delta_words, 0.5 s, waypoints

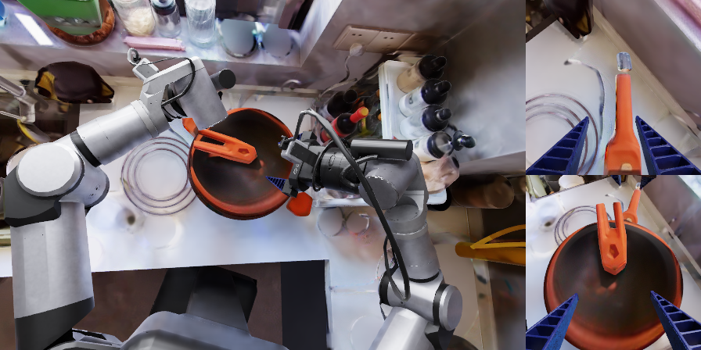R 153 659 128, -62 75 23, 35 0 94, 92. L -127 752 296, -38 88 30, 61 -1 79, 62. Camera 910, 18 97 13, 98 -18 0

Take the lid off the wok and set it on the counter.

R left 9 down 3 away 10 tipaway 1 ccw 3 tipleft 3 open 1 L right 0 tipaway 0 open 1
